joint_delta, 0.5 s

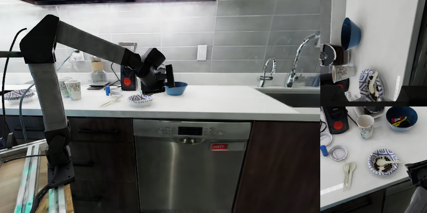R joints -5 92 69 -22 -34 45, 405 83 103, 64 50 -58, -27 -56 -78, 30. Camera 52 -554 300, 51 78 -35, 83 -55 -1

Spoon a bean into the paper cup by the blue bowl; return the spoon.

R506525474558475547499
